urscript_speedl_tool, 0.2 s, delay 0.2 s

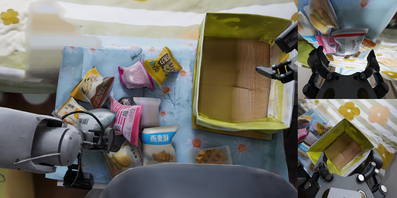R 303 812 249, -48 67 56, 76 -1 65, 121. L -159 940 53, 16 98 12, -98 14 11, 120. Camera 1054, 0 99 16, 100 0 0

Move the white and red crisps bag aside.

speedl(in_tool([0.000, 0.000, 0.000, 0.00, 0.00, 0.00]), a=5) # right
rq_move(0) # right
speedl(in_tool([0.002, 0.001, 0.038, 0.00, 0.00, 0.00]), a=5) # left
rq_move(0) # left
